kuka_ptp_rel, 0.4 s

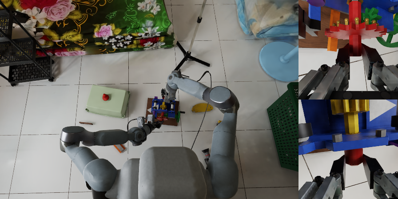R joints 19 76 -98 59 -13 31 -36, 540 -64 151, 1 15 -99, 13 98 15, 26. L joints 20 -49 72 -101 -109 -12 -23, 362 -41 146, 43 -57 -70, -10 -80 59, 17. Camera 59 51 1515, 32 0 -95, 0 -100 0

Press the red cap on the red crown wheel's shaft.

R: PTP_REL {A1 0.38, A2 0.09, A3 -0.44, A4 1.31, A5 -3.17, A6 0.90, A7 1.30}
R: GRIP(12.0)
L: PTP_REL {A1 -0.11, A2 -0.04, A3 -0.05, A4 0.12, A5 -0.13, A6 0.13, A7 0.06}
L: GRIP(1.8)
